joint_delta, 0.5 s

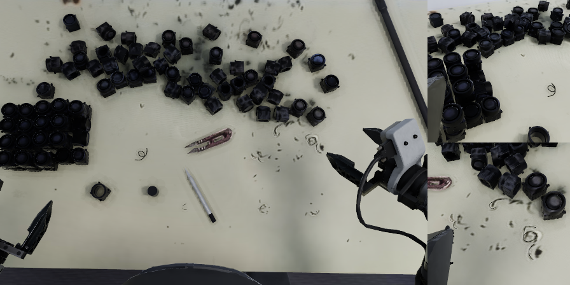R joints -3 -47 -30 -23 31 61 55, 265 -227 142, 62 55 -56, 56 -81 -18, 80. L joints 16 20 77 -41 -21 47 -79, 165 285 187, 91 -33 -26, -34 -94 0, 80. Camera 117 -1 731, 24 0 -97, 2 -100 0

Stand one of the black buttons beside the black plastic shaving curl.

R311440799678517425380500
